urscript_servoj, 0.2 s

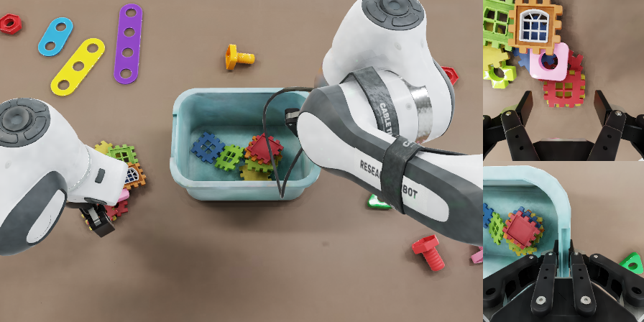R joints 15 9 12 -117 5 129 22, 507 -110 100, -1 12 -99, 6 -99 -12, 14. L joints -16 -14 -9 -153 -2 139 35, 379 268 38, 1 2 -100, -82 -57 -2, 77. Camera 150 0 856, 38 2 -93, 6 -100 1
servoj([0.2679, 0.1504, 0.2176, -2.0486, 0.0925, 2.2437, 0.3864]) # right
rq_move(214) # right
servoj([-0.2751, -0.2438, -0.1655, -2.6745, -0.0295, 2.4262, 0.6046]) # left
rq_move(31) # left

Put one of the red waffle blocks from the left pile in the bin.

rq_move(255) # right
servoj([-0.2701, -0.2144, -0.1724, -2.6964, -0.0183, 2.4912, 0.5807]) # left
rq_move(30) # left
